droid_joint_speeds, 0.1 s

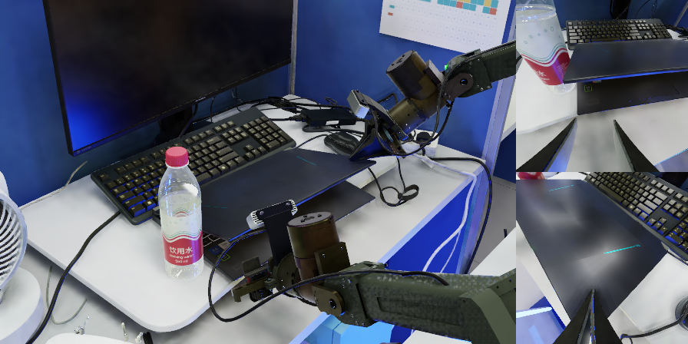R joints 28 77 51 -15 -15 -15, 320 -86 98, 49 56 -67, 75 -67 -1, 0. L joints -17 43 10 7 -2 1, 271 224 54, 86 -23 -46, -27 -96 -1, 45. Camera -214 755 653, 59 -63 -51, -73 -68 0

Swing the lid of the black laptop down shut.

[0.10, 0.12, -0.13, 0.16, 0.22, 0.16, 1.00, -0.13, -0.48, 0.02, -0.20, -0.52, -0.19, 0.03]
